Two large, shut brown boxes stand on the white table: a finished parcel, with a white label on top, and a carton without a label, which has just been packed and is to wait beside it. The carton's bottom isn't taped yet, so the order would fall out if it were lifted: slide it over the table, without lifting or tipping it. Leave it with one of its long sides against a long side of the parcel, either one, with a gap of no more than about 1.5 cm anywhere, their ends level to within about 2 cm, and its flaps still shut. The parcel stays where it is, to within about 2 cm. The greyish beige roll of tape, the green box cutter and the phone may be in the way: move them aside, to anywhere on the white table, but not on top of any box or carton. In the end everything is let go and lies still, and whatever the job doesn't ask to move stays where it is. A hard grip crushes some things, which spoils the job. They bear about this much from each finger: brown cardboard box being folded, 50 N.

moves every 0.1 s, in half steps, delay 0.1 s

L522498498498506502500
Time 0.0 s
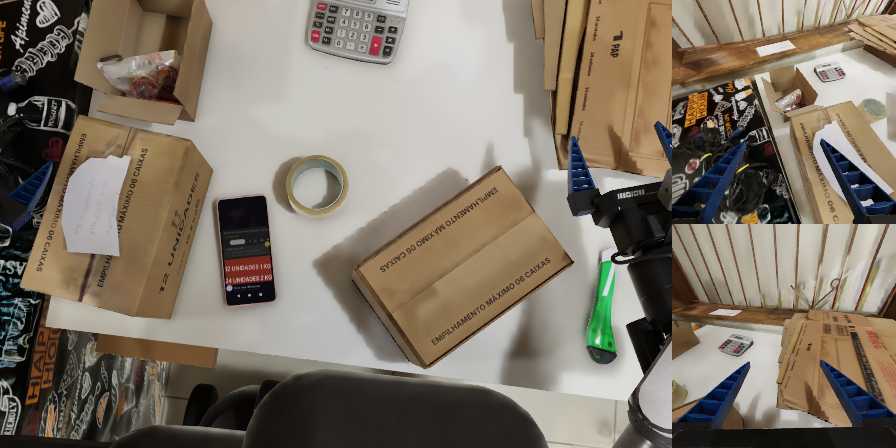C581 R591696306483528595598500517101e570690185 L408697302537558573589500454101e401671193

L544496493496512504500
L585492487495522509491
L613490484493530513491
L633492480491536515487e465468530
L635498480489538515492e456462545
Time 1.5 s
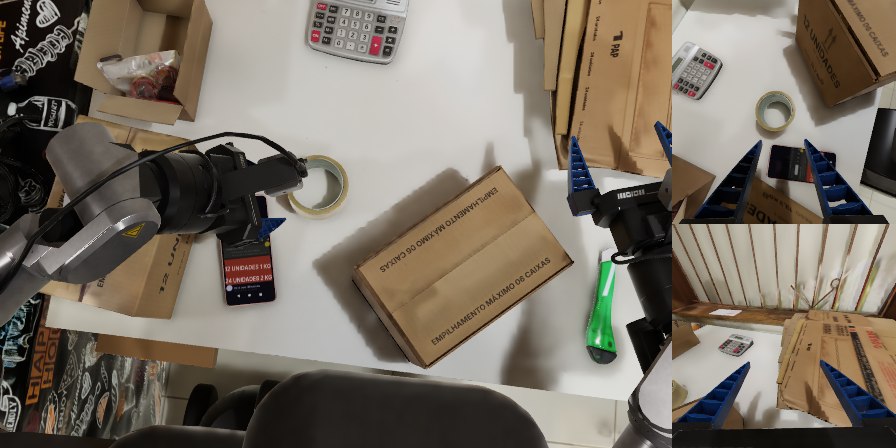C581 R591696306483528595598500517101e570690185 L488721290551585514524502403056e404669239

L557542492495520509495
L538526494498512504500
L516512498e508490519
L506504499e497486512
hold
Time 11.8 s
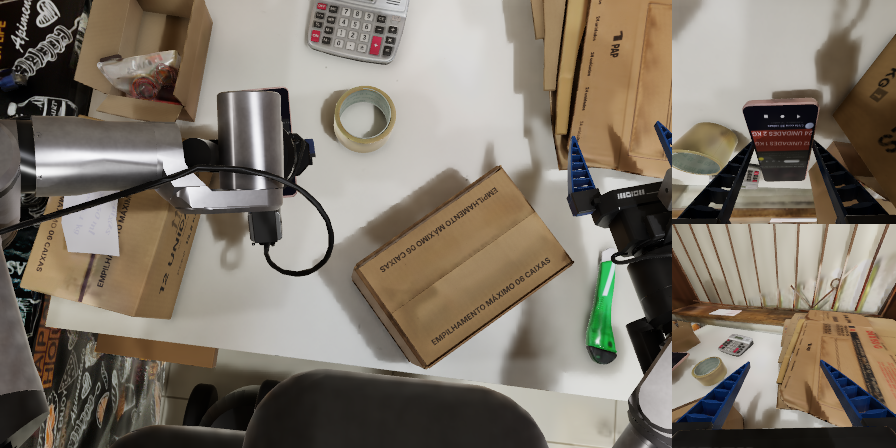C581 R591696306483528595598500517101e570690185 L481737314497597523400499492077e430638276

L494520597
L494538559
L498548534e527548493
L501546512e521544490
L502536504
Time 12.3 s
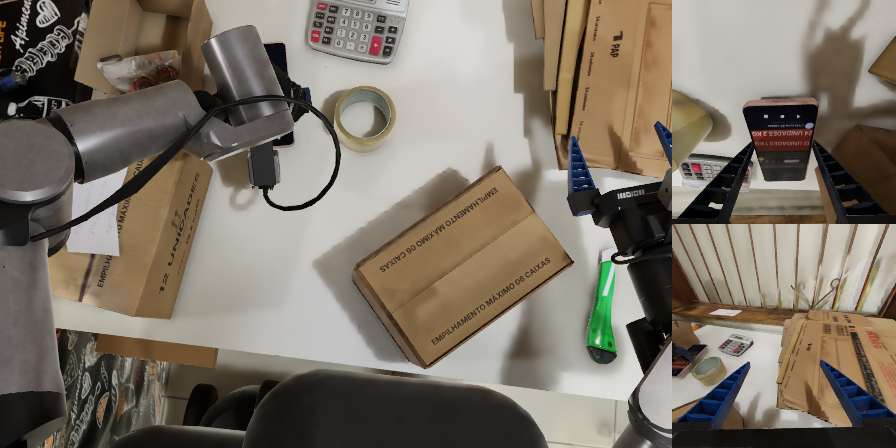C581 R591696306483528595598500517101e570690185 L480745331497597524400499491077e438644276

L504516502500498500520
L504504502500500500520
L502500502500500498517
hold
hold
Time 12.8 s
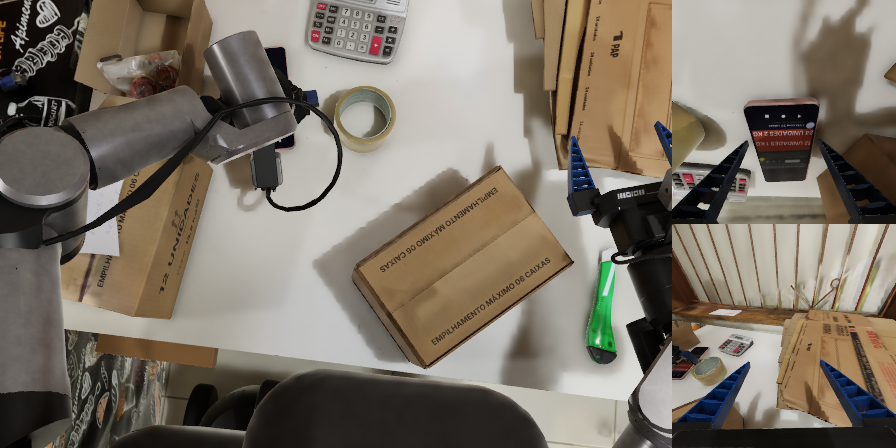C581 R591696306483528595598500517101e571690184 L480748331497597524400500490095e440647276

hold
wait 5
R514508484496492496500 L500478500
R527516469491482493500 L500456500
R558534438484468484491e607454469 L511426485495490492495
R572546416478456480491e626438473 L520412462490478483495
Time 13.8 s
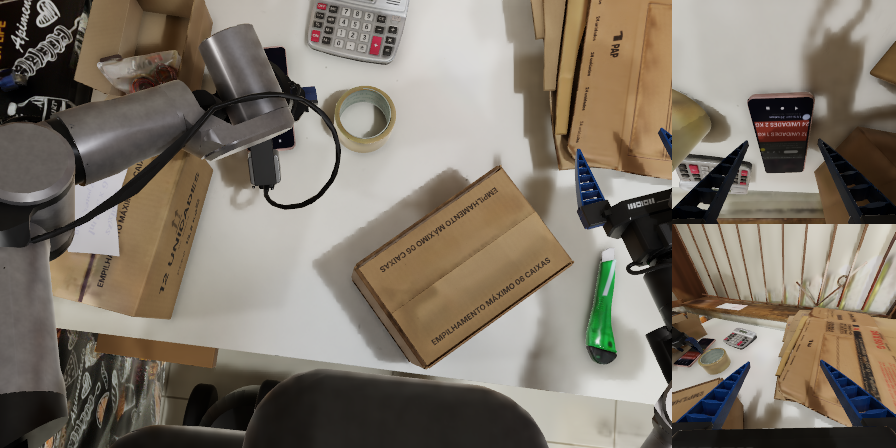C581 R593698302474532591596498528099e578687183 L480742330498597522401501489094e436644276

R573560406471452475488 L531424434481464470484
R551560408471448475493 L537444412474452460486
R516562418471446477489 L534464400471448457480e418510468
R491564429473444477492e574436516 L532472398471448455486e415520456
R449568437473442477489e560442516 L529484386469446455480
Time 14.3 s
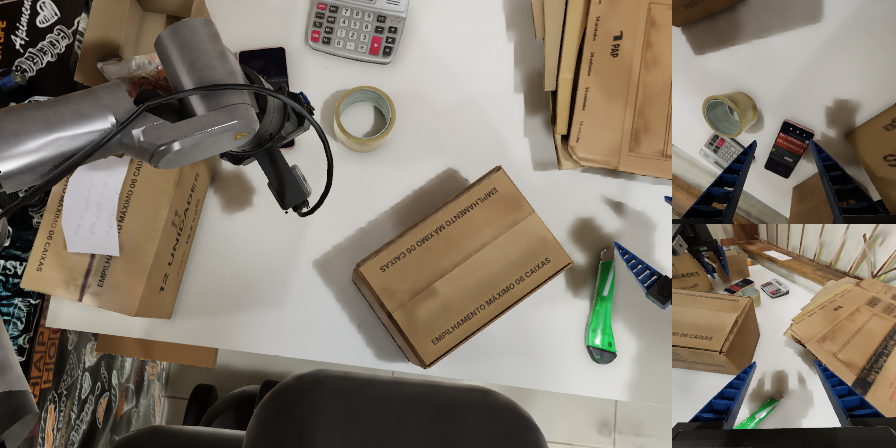C581 R603712280447559561571490570081e603673183 L488727310524597507417524449069e420639271

R429576437469444475492 L528490379469446457486
R414568449476450478491 L525500371469448457480
R416552466482458482495 L523504373469450457486
R437536478487470489500e525472528 L529510376469448457480e434552404
R459520488491480493500e531464523 L536512382469448457486e449568391
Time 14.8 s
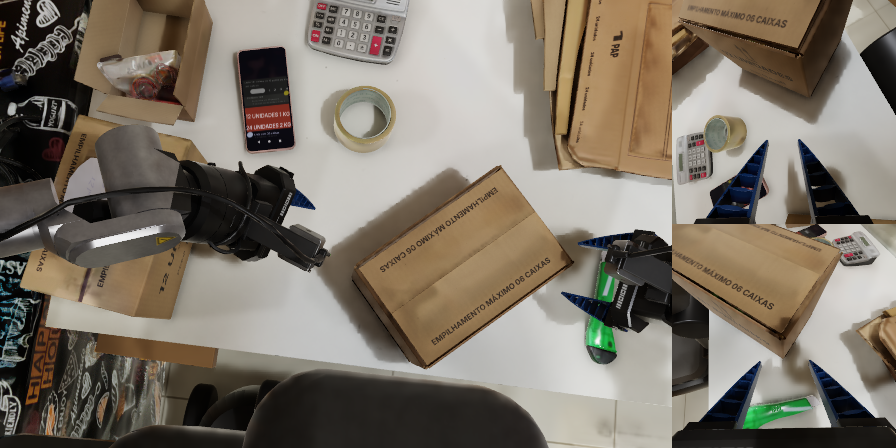C581 R586729267441578523534498594068e611665188 L497725281559580504466530411037e400646254

R487512491495490494500 L546512383467448455480
R494504497 L551512388467448455487
Re516476502 L554512402472454461486
Re519470504 L550512418474458466492
R505502493 L537506446481470476500
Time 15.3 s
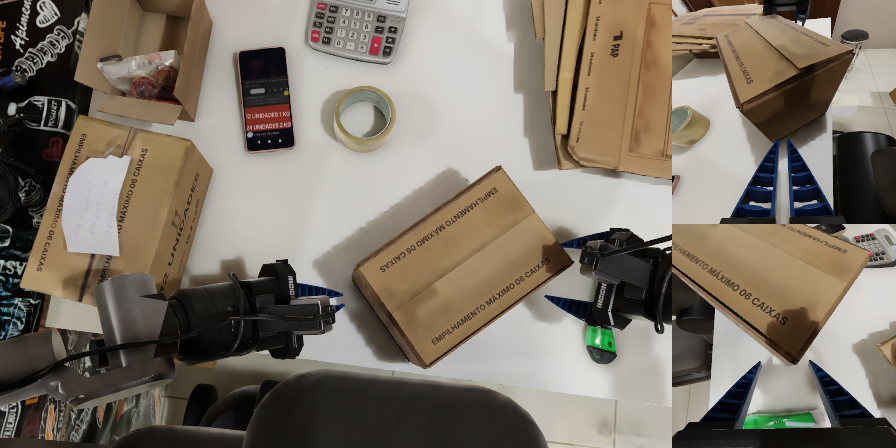C581 R582730266442579518528499596068e615660191 L509728255581556519516510402008e394665223

R502502496 L522508464486482485500
L511504487495492494500
Re508484503 L504502496
Re508484503
hold
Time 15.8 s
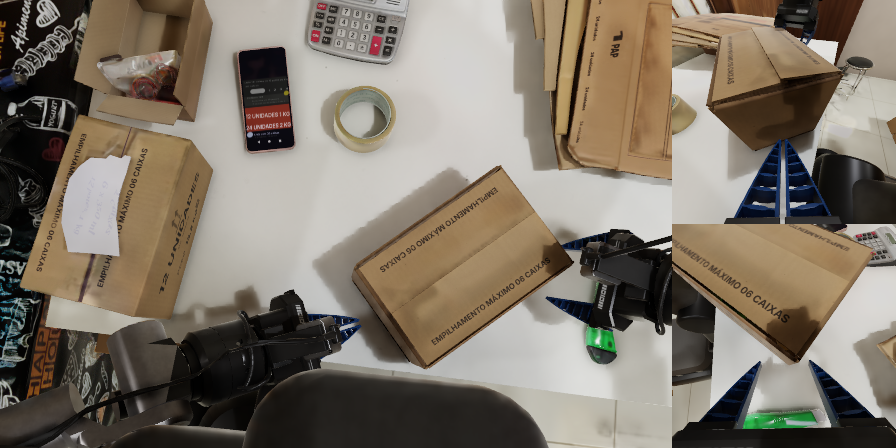C581 R582730266442580517528500596068e616658191 L513729249583550524528501404005e398672208

hold
hold
R486500503 L515498511
R474500505 L528496521
R465498508 L528496521
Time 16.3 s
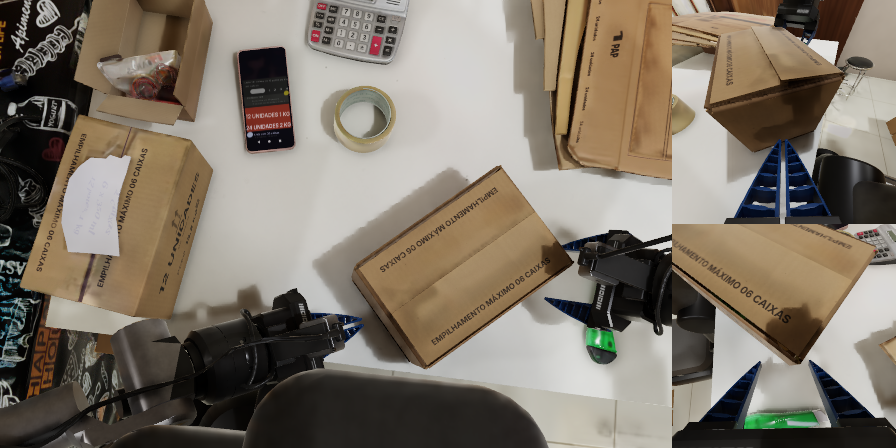C581 R581731266442580517528500596068e617657191 L515729250583550524528500404005e399673208

R461498508 L518498514
R467498507 L513500511
R470498505e503496508 L515498512
R467498509500496500500e504498516 L499498506500496500500
R461498508498490500500 L484496504500492498500
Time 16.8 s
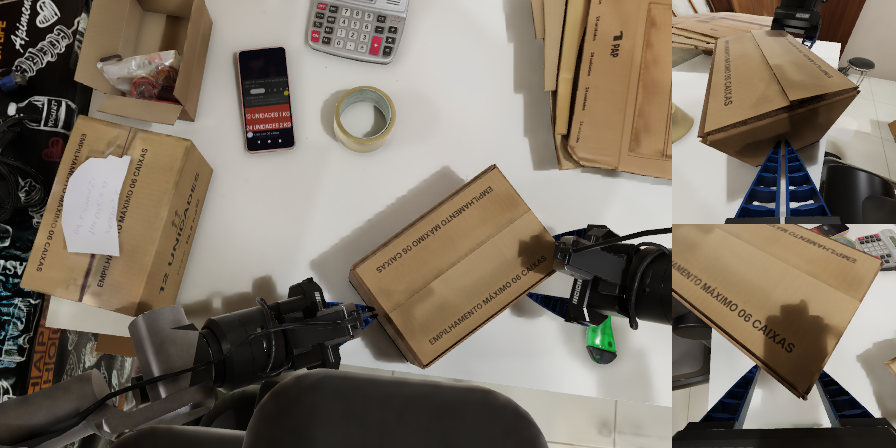C581 R575731268443580518529499596068e616658193 L519729253583551525528500404004e403676209

R443498514498484502500 L470496497500488498500
R434498519498482502500 L461496496500486498500
R428498520500482502500 L457494494500484498500
R428498520500482502500 L457494496502484498500
R428496520498480502500 L457494494502484500500
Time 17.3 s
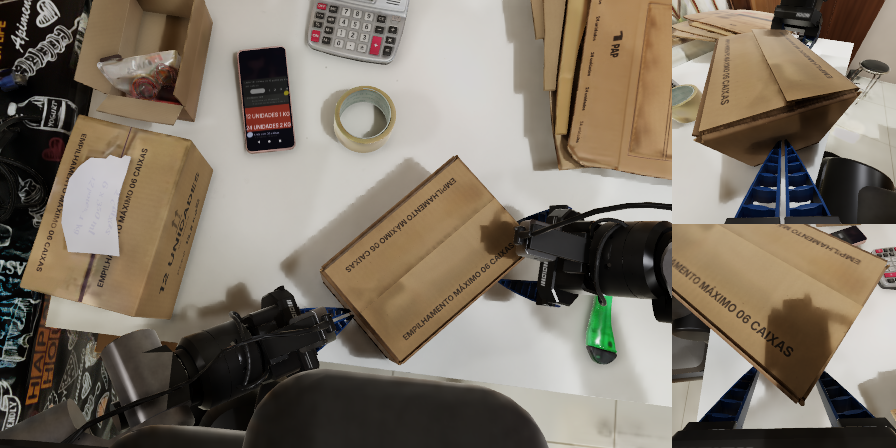C581 R563731273443581511517499598068e614661202 L510729252580551534539500408004e400672199

R428496520498480502500e484508562 L457494494500484500500
R428496520500482502500e484504560 L459494496500484498500
R428496520500482502500 L459494496502484498500
R426496520498482502500 L459494496502484498500
R425496518498480502500 L459494496500484498500
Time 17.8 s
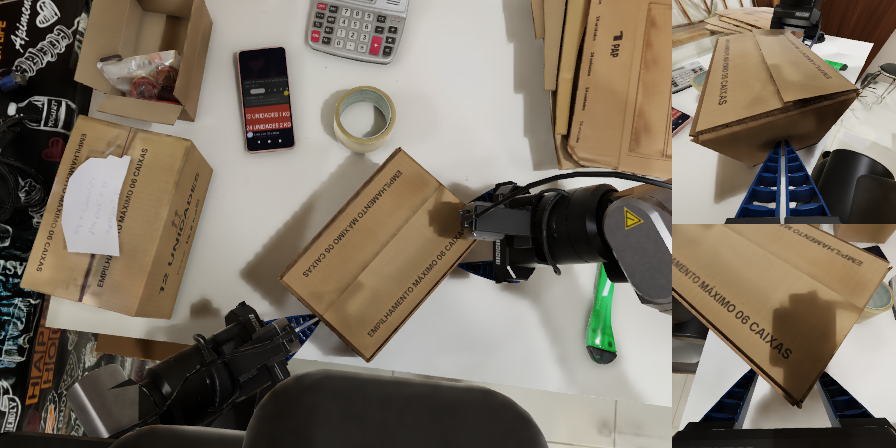C581 R548731279443582502503499600069e610664216 L498729250574551544552500414004e398664186

R425496516500480502500e472500563 L459494496500484498500
R425496516500482502500e472494561 L459494496502484500500
R427496514498482500500 L459494496502484500500
R427496512498482500500 L459494496502484498500
R425496512500482500500 L459494496502484498500
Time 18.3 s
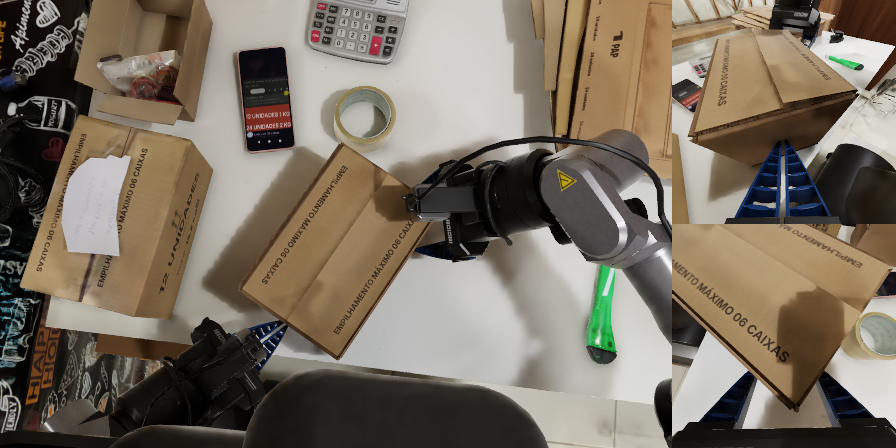C581 R532731284443582493488500599069e601665231 L488729249567551554563500422004e398656175

R425496510500482502500 L459496496502484500500
R425496510500480502500e456486557 L457498496500484500500
R424496508498482500500e454480559 L458496498500484500500
R426496508498482500500 L458496498502484500500
R424496508500482500500 L460496498502484498500
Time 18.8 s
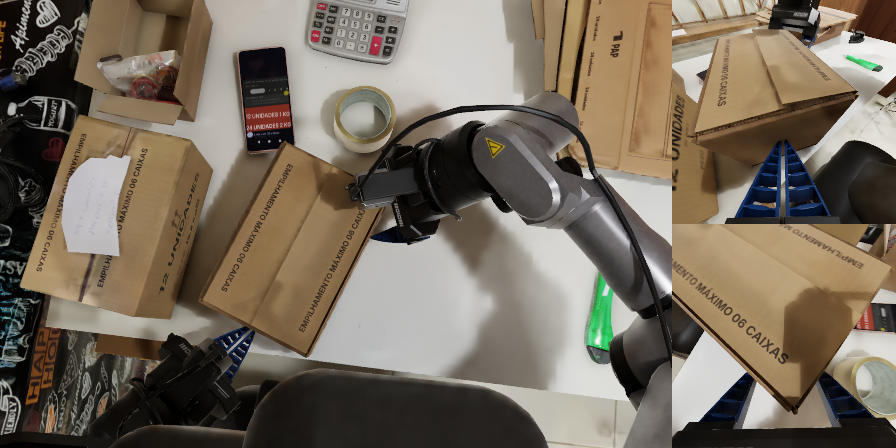C581 R516731288446583486474500597069e589663244 L477729247559551563573500432004e401649167

R424496506500482500500 L460496498502484500500
R424496506500482500500 L458496500502482500500
R428496505498484500500e436478541 L460494502502484500500
R430496505498486500500e436474539 L460496502502484500500
R442496504500488500500 L468494505502486498500
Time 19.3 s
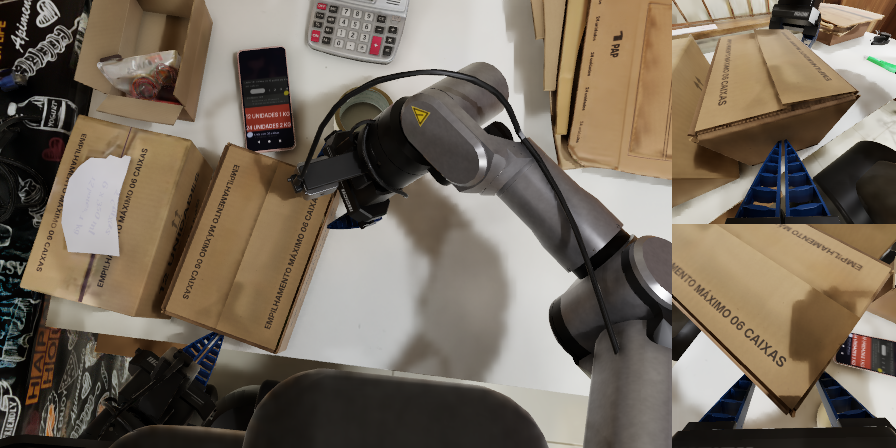C581 R500731292448583479462500593069e574661254 L466729246549551571582500443004e404643161

R450498501500490500500 L474496505502490498500e500490496
R462498498498492500500 L481496506502494500500e496492500
R469496495498494502500 L486496503502496500500
R479496492e489488507 L492496503
R485496491e497490506 L496496504
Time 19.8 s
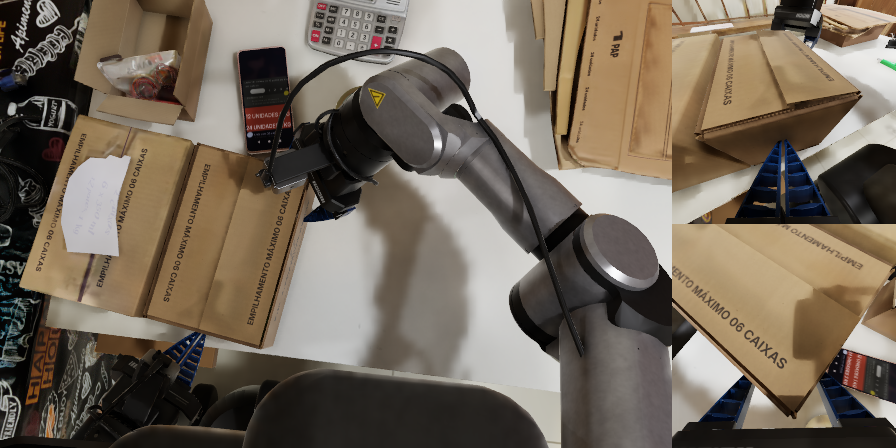C581 R492731294450584477457500590069e564658258 L461729246545550574586500449004e405641160

R491496491 L501496506
R491496491 L501496506
R489496491 L501496506
R489496491 L501496506
R491496491 L501494506
R491496491 L501494506
R492496499 L497496494
R495496509 L494496483
R510496515500498500505 L490498465
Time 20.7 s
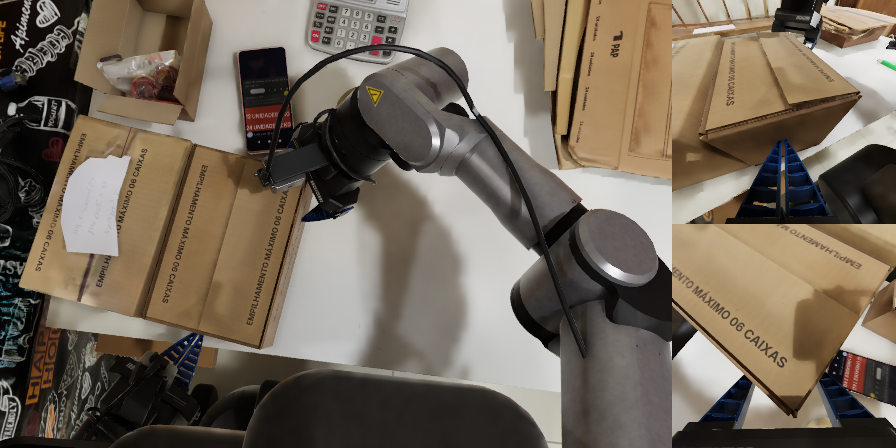C581 R491731294450583476456500590069e564656259 L460728245544549575586500449004e404640160

R524494520500500500505 L487500451
R545468526500502500517 L476486444496500500540
R558446532500502500514 L466470441496500500540
R554438535502500500518e540452516 L471474455498500500540
R545442530502500500511e534452515 L481484470498500502540
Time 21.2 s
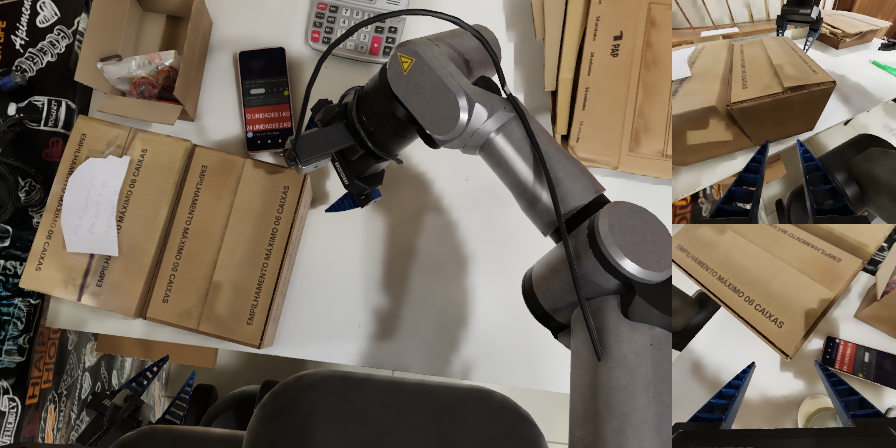C581 R500724298450583474456501590088e566652261 L455723235544549575586500449043e402629160

R538462522504500498510 L490494485498500502540
R522474514502500500505 L497498492500500500535
R507486505 L500500498500502500519
R503492506 L500502496498502500507
R502498504
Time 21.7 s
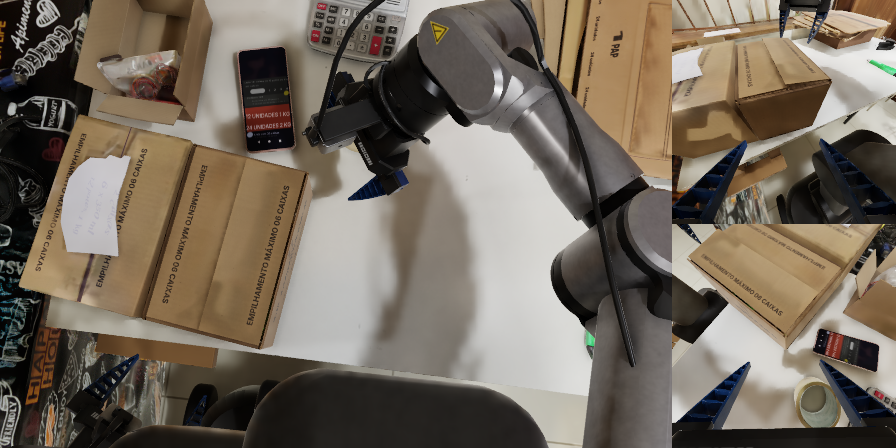C581 R506717302450583475455500590100e570646262 L453722232544550575586500449100e401625160

hold
hold
hold
hold
hold
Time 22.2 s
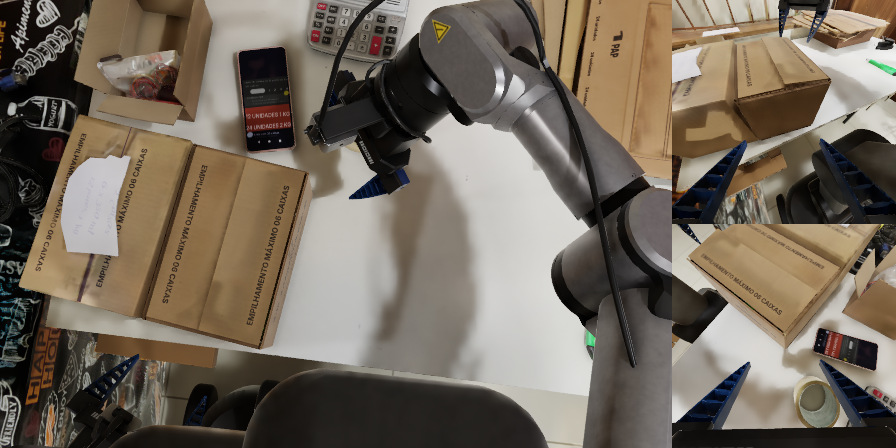C581 R506717302450583475456500590100e570646262 L453722232544550574586500449100e401625160

hold
hold
hold
hold
hold
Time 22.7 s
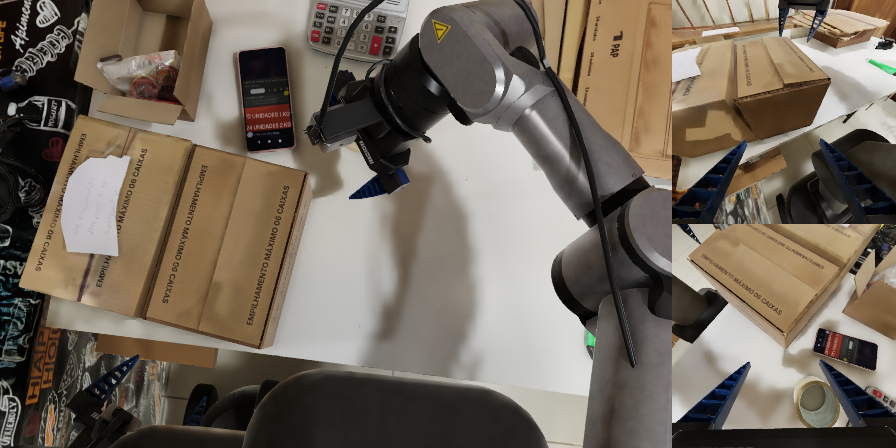C581 R506717302450583475456500590100e570646262 L453722232544550574586500449100e401625160

hold
hold
hold
hold
hold
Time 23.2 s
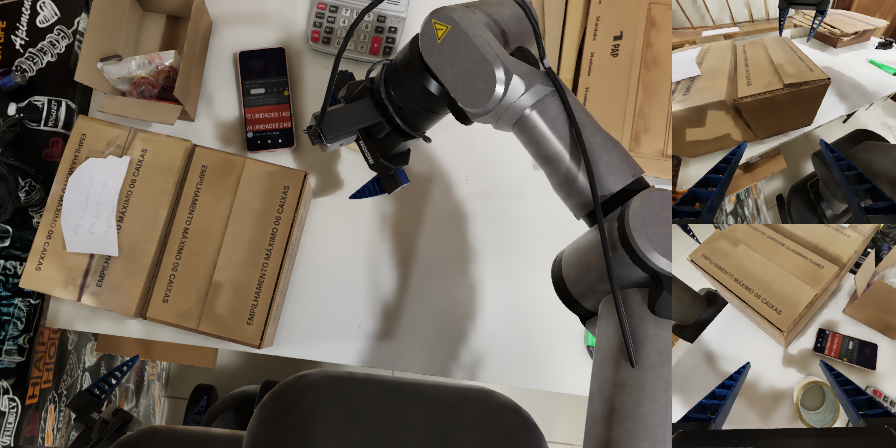C581 R506717302450583475456500590100e570646262 L453722232544550574586500449100e401625160

done
